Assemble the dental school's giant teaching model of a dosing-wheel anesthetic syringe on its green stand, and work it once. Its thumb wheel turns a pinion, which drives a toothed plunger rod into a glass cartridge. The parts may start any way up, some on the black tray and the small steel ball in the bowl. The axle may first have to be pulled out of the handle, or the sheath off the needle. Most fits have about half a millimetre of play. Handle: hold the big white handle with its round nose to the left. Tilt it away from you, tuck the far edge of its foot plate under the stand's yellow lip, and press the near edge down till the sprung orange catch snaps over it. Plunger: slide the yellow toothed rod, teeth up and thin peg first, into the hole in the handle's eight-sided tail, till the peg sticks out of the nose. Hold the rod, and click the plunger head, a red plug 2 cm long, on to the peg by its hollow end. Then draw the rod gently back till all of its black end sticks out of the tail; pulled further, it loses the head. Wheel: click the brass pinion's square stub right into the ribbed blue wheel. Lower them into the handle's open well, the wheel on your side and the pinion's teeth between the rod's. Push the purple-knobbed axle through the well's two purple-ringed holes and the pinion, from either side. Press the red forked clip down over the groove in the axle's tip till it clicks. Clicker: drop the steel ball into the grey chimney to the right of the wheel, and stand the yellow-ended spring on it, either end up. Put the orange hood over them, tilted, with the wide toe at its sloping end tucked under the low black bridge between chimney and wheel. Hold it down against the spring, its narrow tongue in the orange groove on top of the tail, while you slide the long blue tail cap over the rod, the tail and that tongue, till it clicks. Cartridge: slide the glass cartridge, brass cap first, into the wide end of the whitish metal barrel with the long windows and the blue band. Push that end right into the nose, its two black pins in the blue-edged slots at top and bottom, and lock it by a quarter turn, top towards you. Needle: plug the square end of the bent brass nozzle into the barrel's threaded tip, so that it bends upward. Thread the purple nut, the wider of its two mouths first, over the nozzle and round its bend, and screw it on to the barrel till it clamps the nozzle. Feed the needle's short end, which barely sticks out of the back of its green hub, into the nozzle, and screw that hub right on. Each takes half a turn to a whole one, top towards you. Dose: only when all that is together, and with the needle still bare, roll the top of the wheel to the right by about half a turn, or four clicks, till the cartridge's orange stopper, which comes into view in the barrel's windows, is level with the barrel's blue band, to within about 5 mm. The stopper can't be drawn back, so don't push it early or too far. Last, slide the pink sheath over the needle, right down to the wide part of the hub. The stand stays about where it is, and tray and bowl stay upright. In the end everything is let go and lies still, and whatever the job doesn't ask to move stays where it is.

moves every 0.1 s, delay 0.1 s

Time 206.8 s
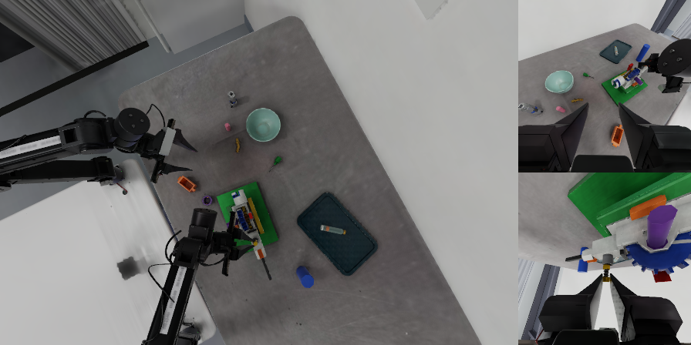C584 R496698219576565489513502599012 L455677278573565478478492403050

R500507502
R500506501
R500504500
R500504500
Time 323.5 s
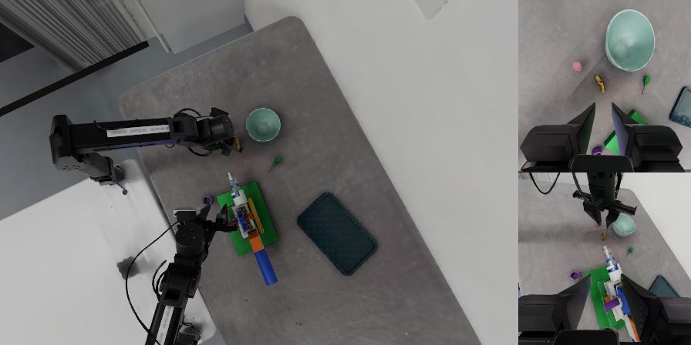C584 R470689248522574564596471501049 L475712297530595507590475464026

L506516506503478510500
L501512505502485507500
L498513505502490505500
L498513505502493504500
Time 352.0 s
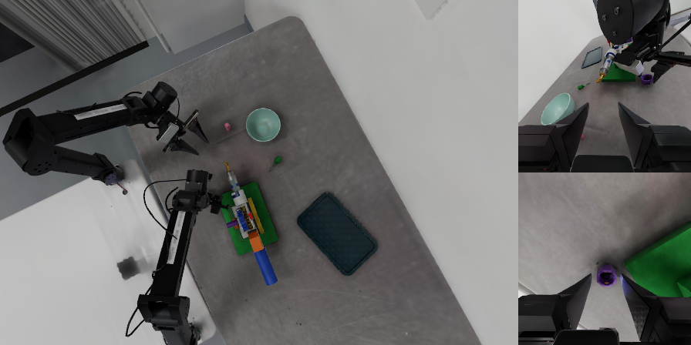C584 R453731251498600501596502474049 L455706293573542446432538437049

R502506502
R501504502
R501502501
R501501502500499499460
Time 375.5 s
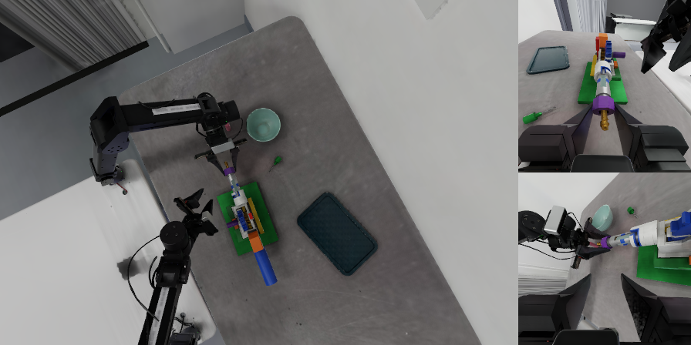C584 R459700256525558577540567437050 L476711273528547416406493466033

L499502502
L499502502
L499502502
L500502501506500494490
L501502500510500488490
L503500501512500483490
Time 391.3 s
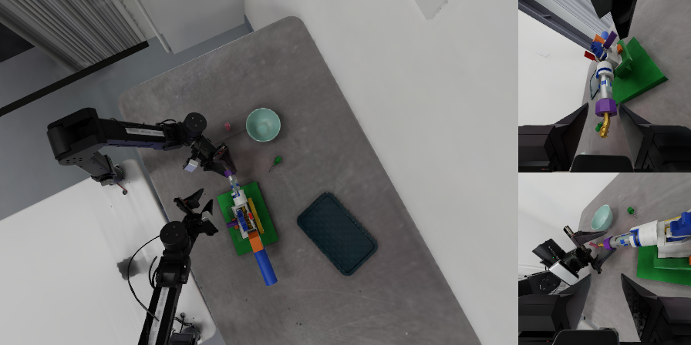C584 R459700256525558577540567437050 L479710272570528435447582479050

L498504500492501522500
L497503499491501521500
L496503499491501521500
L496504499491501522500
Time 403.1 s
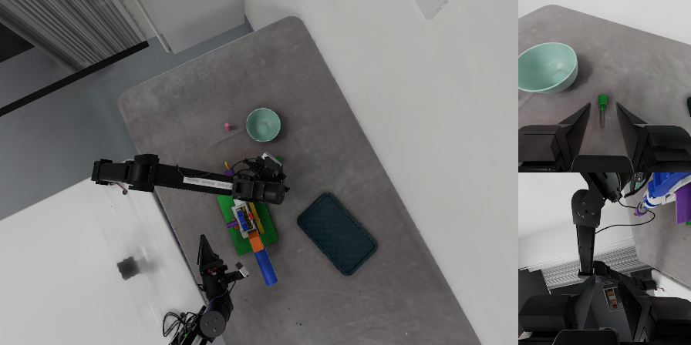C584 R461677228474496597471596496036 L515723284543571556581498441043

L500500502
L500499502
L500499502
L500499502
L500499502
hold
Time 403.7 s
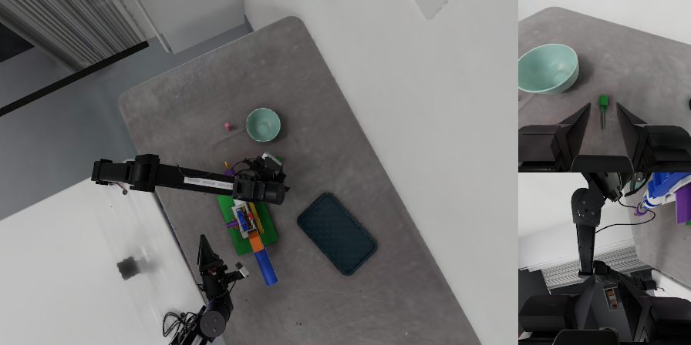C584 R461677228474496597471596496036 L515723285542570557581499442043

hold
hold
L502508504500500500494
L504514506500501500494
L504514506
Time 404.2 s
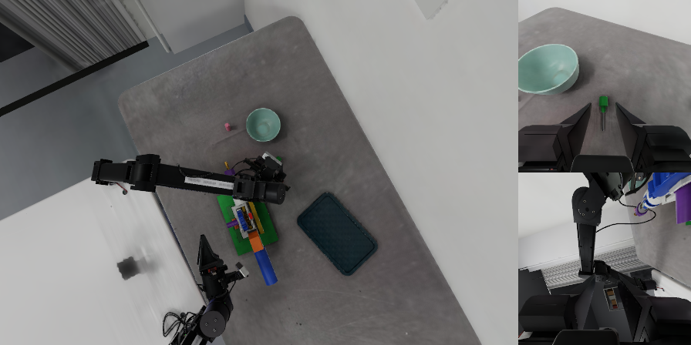C584 R461677228474496597471596496036 L516724286542570558582499442039

L504513504
L504511501
L504510501
L503509501
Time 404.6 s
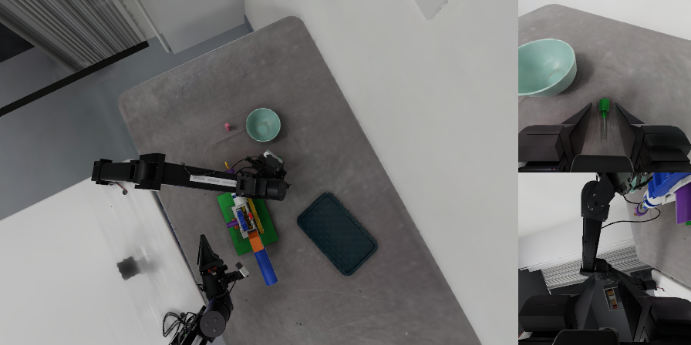C584 R461677228474496597471596496036 L517729288542570558582499443037

L503509501
L503507500
L503507500
L503507500
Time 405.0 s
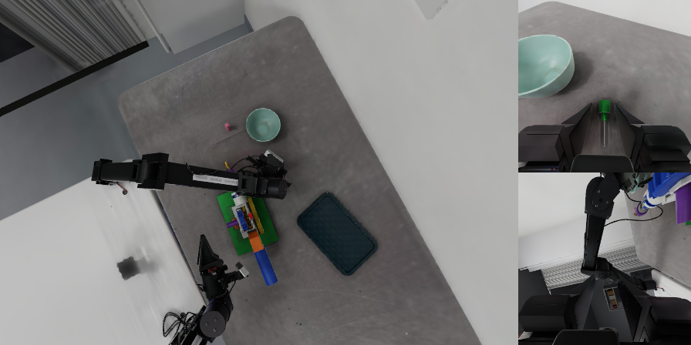C584 R461677228474496597471596496036 L517731289542570559582499443037

L502505500
L502502499
L502501498500502500464
L501501498499502500464
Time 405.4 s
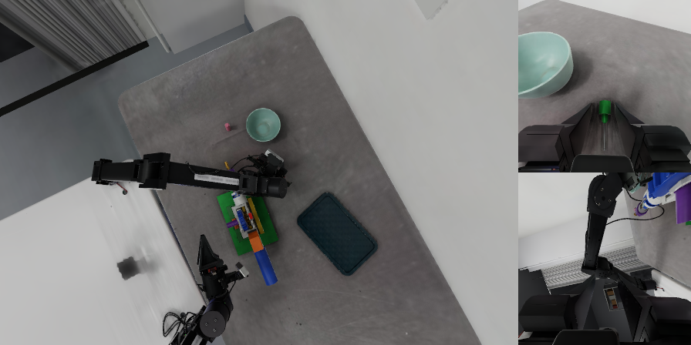C584 R461677228474496597471596496036 L518733289542570558582499443030

L501501498499501500479
L500502498499501500483
L500501498499501500483
L500501498499501500483
L500502498
L500501498
L500501498
L500501498
L500502498
L500501498
L500501498
L500502498
L500501498
L500501498
L500501498
L500502498
L500501498
L500501498
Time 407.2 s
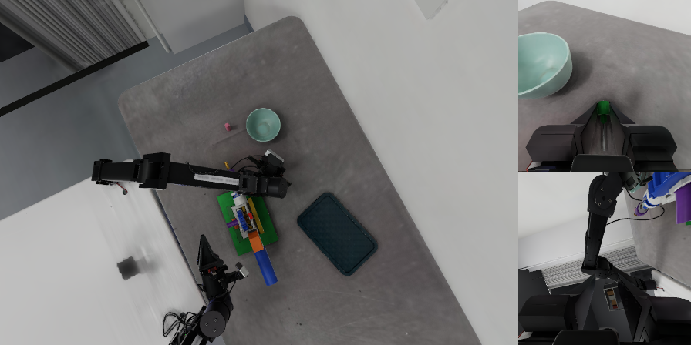C584 R461677228474496597471596496036 L518733289542569559582499442019

L500502498
L500502498
L500501498
L500501498
L500502498
L500502498
L500501498
L499502498
L500501498
L500502498
L499502498
L496487495498504503490
R500500501 L492473493498506505490
L493470493498506505490
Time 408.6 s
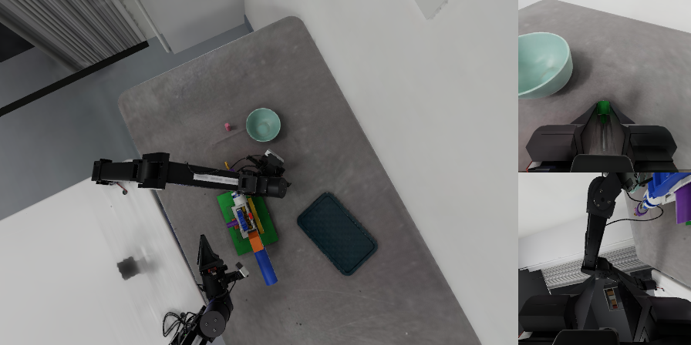C584 R461677228474496597471596496036 L517731289542571557581500441019

L490473490497511506490
L484478485496516509490
R499500501 L482479483495519510490
L482479483495520510490
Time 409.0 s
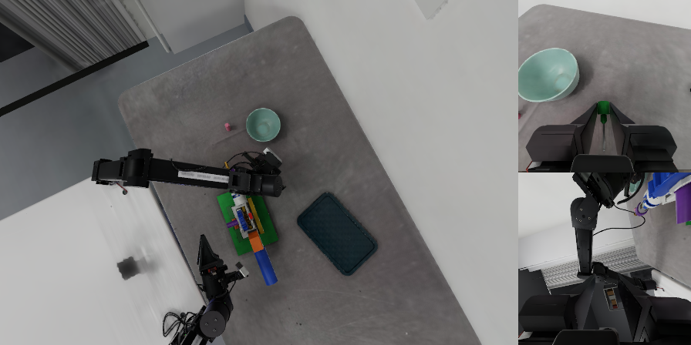C584 R461677228474496597471596496036 L512721285543577548572504430019

R499500502 L481481483495520509490
R500500502 L480482484496520509490
R500499502 L481481483495521508490
R501498502 L480480483495521508490
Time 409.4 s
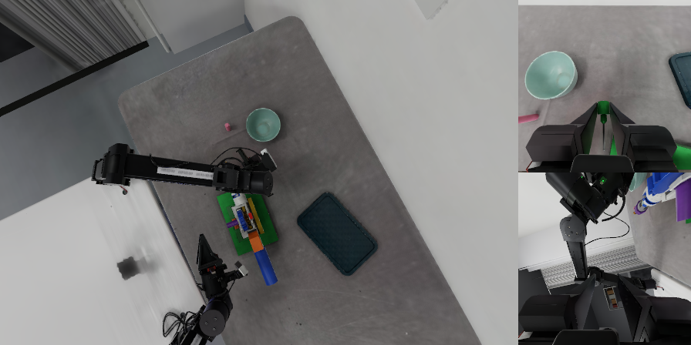C584 R460677228473496596471596496036 L505714280543584533552507415019

R501499503 L479479483495521507490
R501498503 L479479482495521506490
R501498504 L479479481494522505490
R501498504 L478479481494522505490
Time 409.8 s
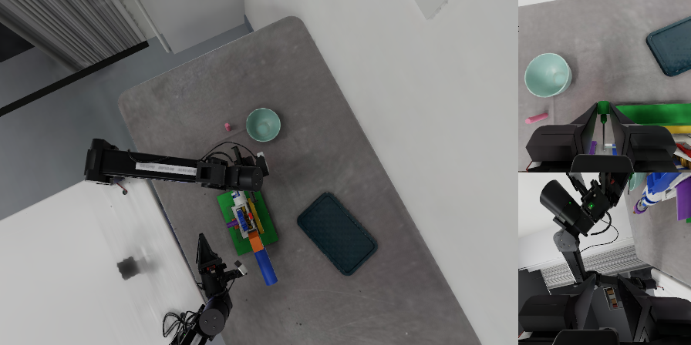C584 R460677228473497596471596495036 L498706274542589517530504405019

R501498504 L477479481494522504490
R501497504 L476479481494522504490
R501498504 L476480480493522503490
R501499505 L476481479493522502490
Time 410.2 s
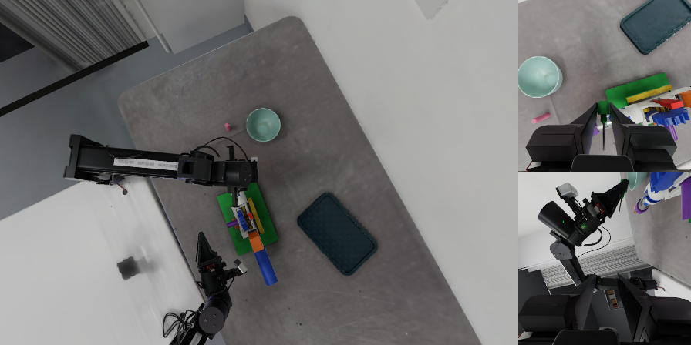C584 R460677230473496596471596495036 L490699268539592500505498400019

R500498505 L475481479493522500490
R500497505 L475482479493522500490
R501497505 L475482478492522499490
R501498505 L474483478492522498490
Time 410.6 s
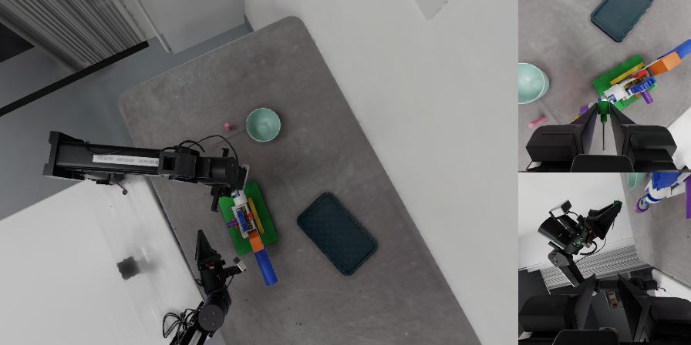C584 R459677231473497596471596495036 L481692261535592483479490403019

R501498505 L474483478491522497490
R500498506 L474482477491522497490
R500497506 L475483478491522496490
R500498506 L476484478491522496490
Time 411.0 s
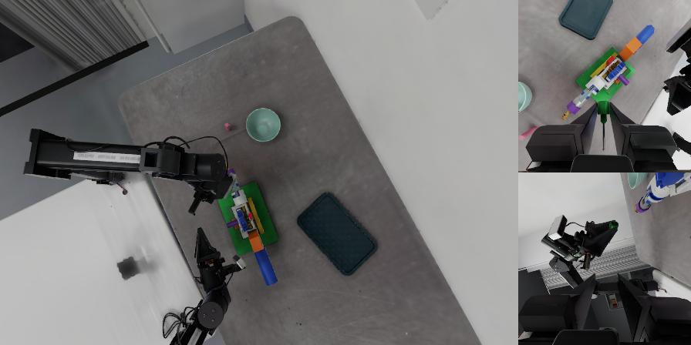C584 R459677232473497596471596495036 L472687255531589467456482412019

R501499506 L477484479491521495490
R501499506 L478484481491519495490
R501498505 L482486485493515496490
R501498504 L485488487494511496490
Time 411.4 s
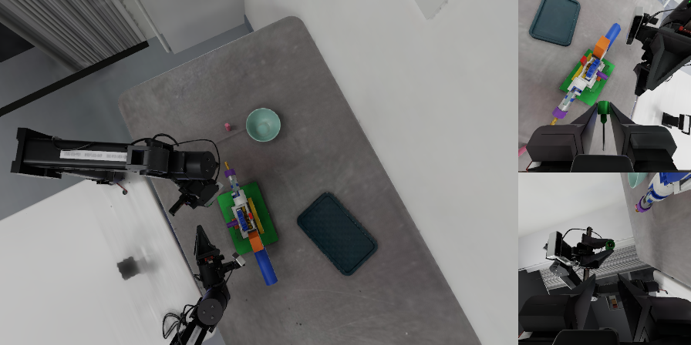C584 R458677234473497596471596495036 L464682249526584453437478426019

R501498503 L487490488494509496490
R501497503 L488490488494508496490
R501498503 L490490489494507497490
R501499503 L491491490495506497490
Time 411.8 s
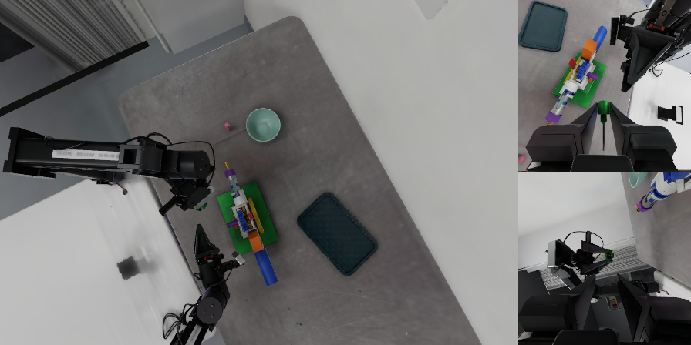C584 R458677235473496596471596495036 L461680247524581447430477433019

R501499503 L491491490495506497490
R501498502 L491491490495506497490
R501498502 L491491490495506498490
R501498502 L493493491496504498490
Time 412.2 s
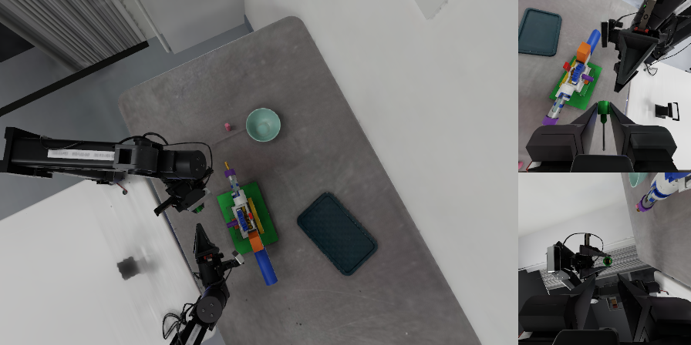C584 R458677235473497596471596495036 L459679245523579444426477437019

R502498502 L495494493496503499490
R502499502 L497494494497502499490
R502499502 L498494495497502499490
R502499501 L498494495497502499490
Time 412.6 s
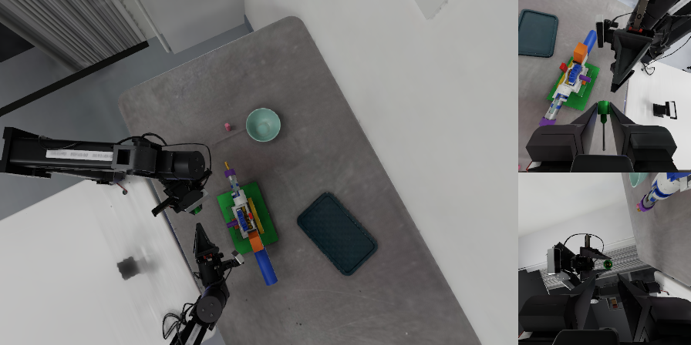C584 R458677235473496596471596495036 L458679244522579443425476438019

R501499501 L498494495497502499490
R501499501 L498495495497502499490
R502499501 L498495495497502499490
R502499501 L498495495497502498490
R501499501 L498495495497502498490
R501499501 L498495495497502499490
R501499501 L498494495497502499490
R502499501 L497494495497502499490
R502499501 L498494495497502498490
L498494495497502498490
L498494495497502499490
L498494495497502499490
L497494495497502499490
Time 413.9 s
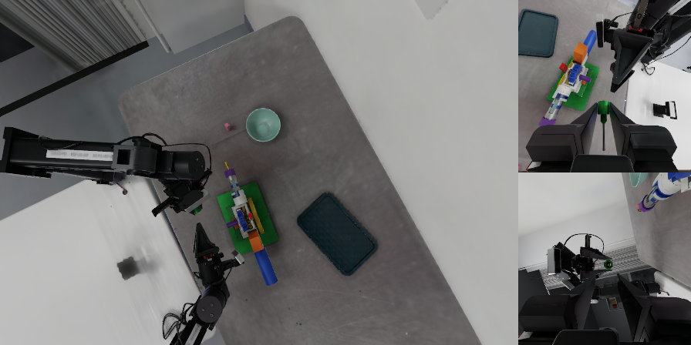C584 R458676236473496596471596496036 L458679244522579443425476438019

L498494495497502498490
L498494495497502498490
L498494495497502498490
L498495495497502499490
L498495495497502499490
L498496496
L498496497
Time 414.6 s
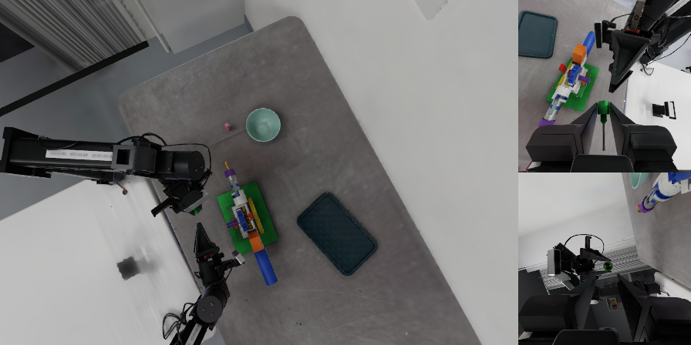C584 R459676236474496596471596496036 L457678244522578442425476439019

R498500507499500499500 L498496497
R496500513 L498496497
R496501512499499499500 L498496497
R497502510 L498496497
R497501509 L499497498
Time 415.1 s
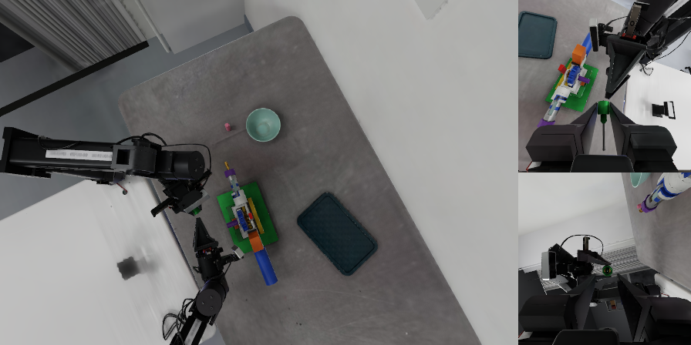C584 R458677240473498596473596495036 L457678243522578441424476439019

R497500508500499499500 L499498499
R497499507
R497500507499499499500
R497501507
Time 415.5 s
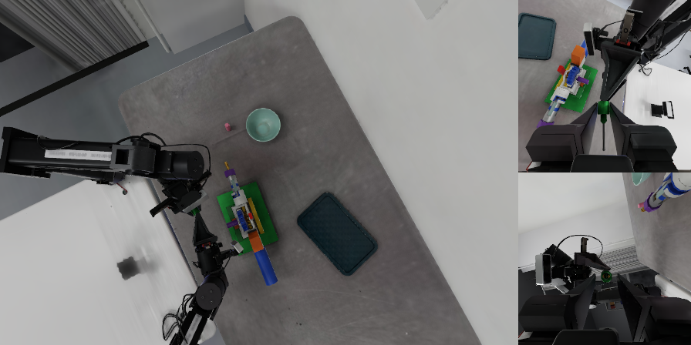C584 R457677243472498596474596494036 L457677243522577441424475440019

R498501506
R498501503
hold
R499500500500499500464
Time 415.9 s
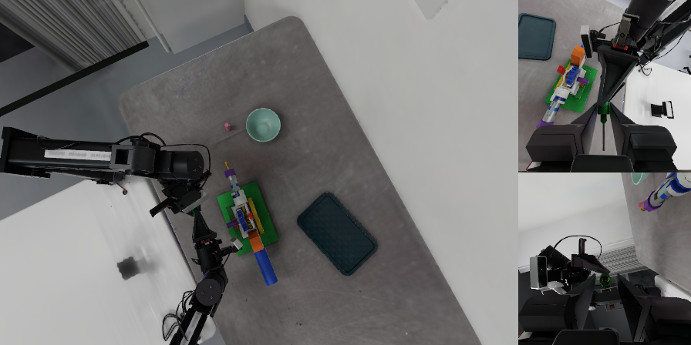C584 R457677244472499596474596493036 L457677243522577440424475440019

R499500500500499500464
R499500500500499500479
R499501500500499500482
R499501500500499500482
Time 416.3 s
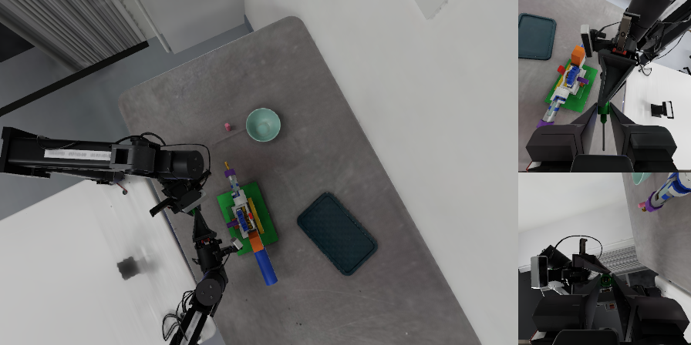C584 R457677245472499596474596494019 L457677243522577440424475440019

R499501500500499500482
hold
hold
hold
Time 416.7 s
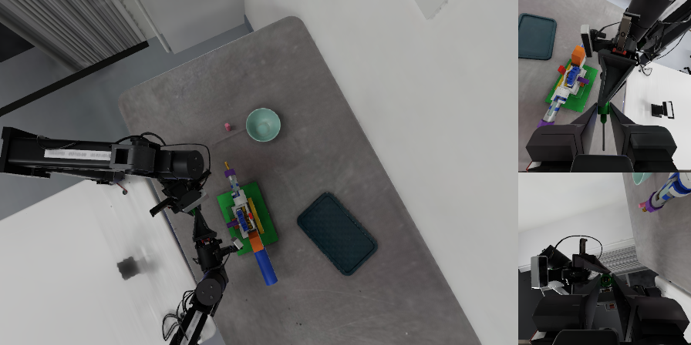C584 R457677245472499596474596494019 L457677243522577441424476440019

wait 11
L500500499500500500514
L500500499500500500514
L501500499500500499511
R502498501 L503500503
R503497501 L503501505
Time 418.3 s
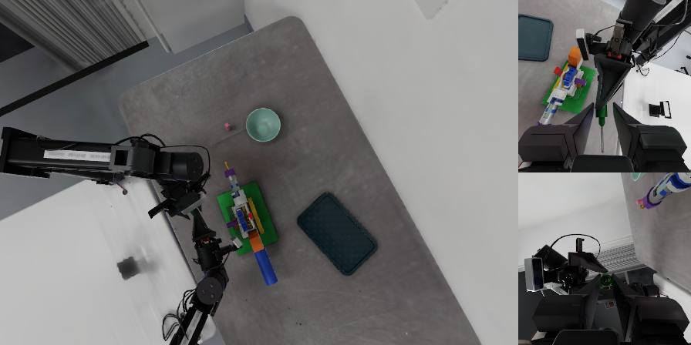C584 R456678244470500595474596492019 L456677242521576439423475441031

R502497500 L503503505
R502497500 L503503505
R503497500 L503503505496496496500
R503498500 L503503504490495491500
R503498501 L505501504486494488500
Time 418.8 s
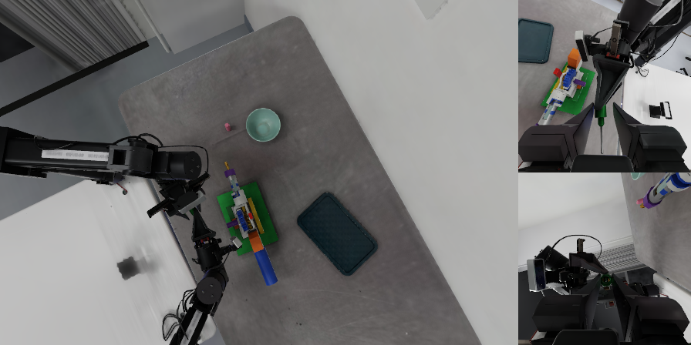C584 R456678244469500595474596492019 L456677242524573436423475442031

R503497501 L508499503485493486500
R503497500 L508499504485493486500
R503497500 L508498504486493486500
R503497501 L508497504486492487500
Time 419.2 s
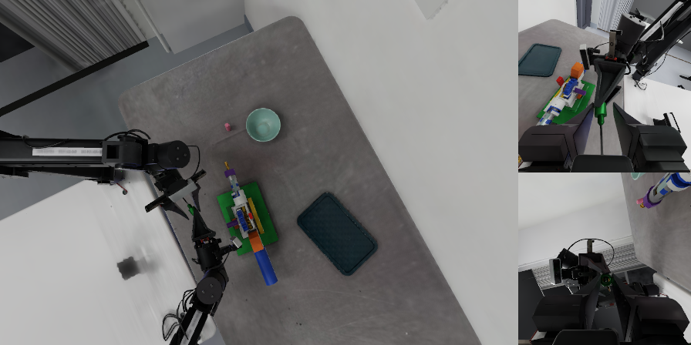C584 R456678244469500595474596492019 L456678241538554425422475443031

R503497501 L507497504485492487500
R503497500 L507496505485492486500
R503497500 L507496505485492486500
R503497501 L508494505485492486500
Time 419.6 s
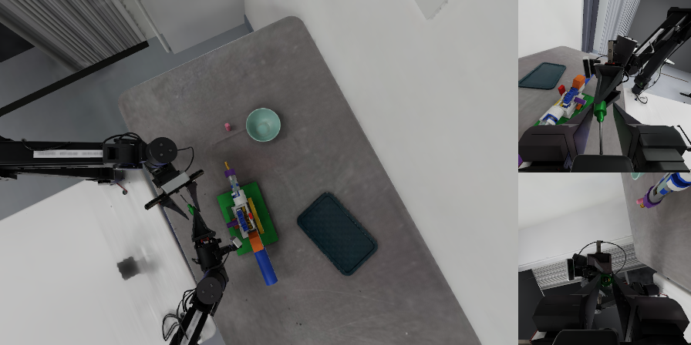C584 R456678244469500595474596492019 L456678241550531419422476442031

R503497501 L508494506484492486500
R503498500 L507493506490493491500
R503497500 L507492506496495495500
R503497501 L506495506499495499500
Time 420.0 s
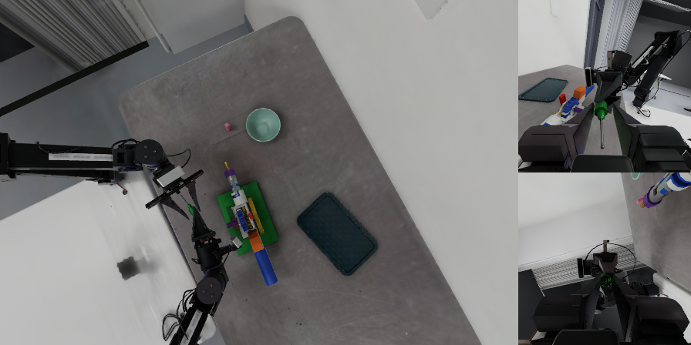C584 R456678244469500595474596492019 L456677241556512418421477443031

R503497501 L505499506499496500500
R503497500 L505500506500496500500
R504497500 L505501506500496500500
R504497501 L505501506500495501500
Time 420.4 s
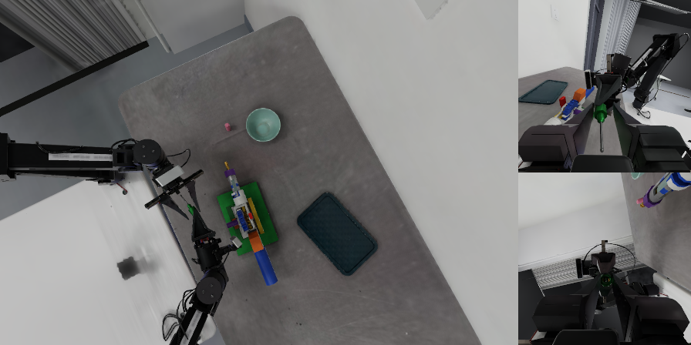C584 R455678244469500595474596492019 L456676241556511418421478443031

R503497501 L505501506500495501500
R504497500 L505501506500496500500
R504497500 L506501506500496500500
R504497501 L505501506500496500500
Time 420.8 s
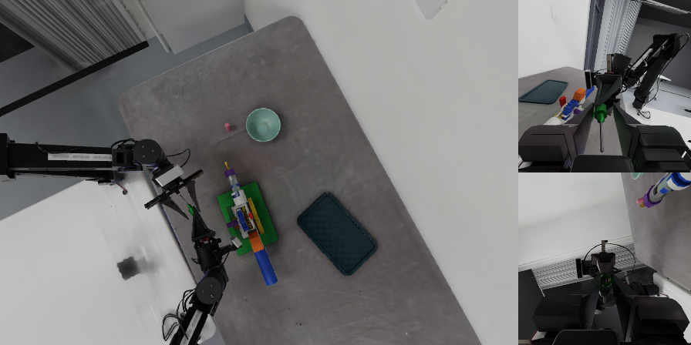C584 R455678244469500595474596492019 L456676241556511418421478443031

R504497501 L505501506500496500500
R504497500 L506501506500495500500
R503497500 L505501506500495500500
R504497501 L505501506500495500500
R504497501 L506501506500496501500
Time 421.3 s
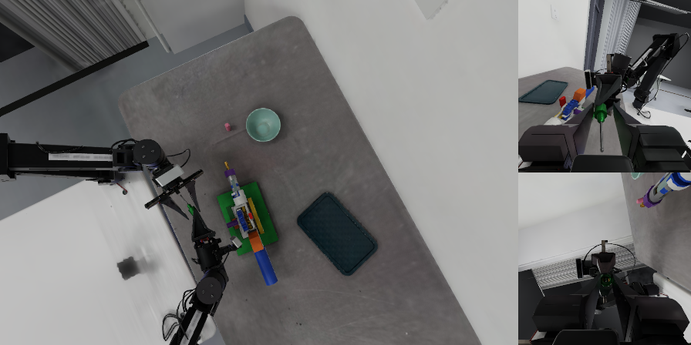C584 R455678244469500595474596492019 L456676241556511418421478443031

R504497500 L506501506500496501500
R504497500 L505501506500496500500
R504497501 L505500506500496500500
R504497501 L506500506500495500500
